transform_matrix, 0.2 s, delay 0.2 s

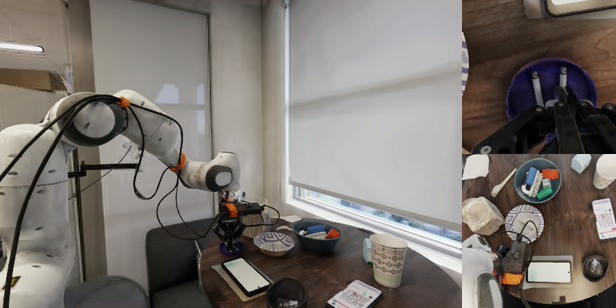R 506 167 16, -1 -1 -100, -99 13 1, 6. Camera 163 -556 411, 44 90 -7, 90 -44 -2
matrix: -0.126 -0.992 -0.006 0.506 -0.992 0.126 -0.005 0.167 0.006 0.005 -1.000 0.016; gripper: 0.006

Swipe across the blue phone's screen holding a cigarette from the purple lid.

matrix: -0.130 -0.991 -0.008 0.506 -0.991 0.131 -0.004 0.165 0.005 0.007 -1.000 0.032; gripper: 0.000
